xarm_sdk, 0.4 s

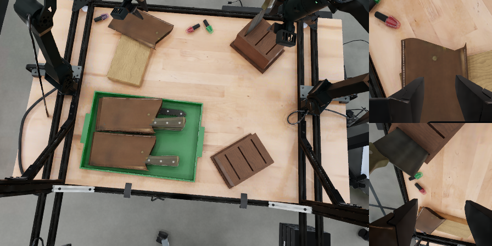R 174 -225 273, 19 35 -92, -98 3 -19, 43. L 254 183 145, -20 -44 -87, -91 42 0, 27. Camera -298 0 967, 20 1 -98, 8 -100 1
right.set_servo_cartesian([173.9, -224.8, 273.2, -168.2, 20.6, -87.4])
right.set_gripper_position(457)
left.set_servo_cartesian([254.2, 183.4, 144.9, -179.8, -29.3, -115.2])
left.set_gripper_position(293)

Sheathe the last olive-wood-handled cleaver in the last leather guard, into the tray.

right.set_servo_cartesian([208.9, -246.5, 284.9, -172.8, 25.6, -106.6])
right.set_gripper_position(508)
left.set_servo_cartesian([254.2, 183.3, 144.8, -179.8, -29.3, -115.2])
left.set_gripper_position(296)
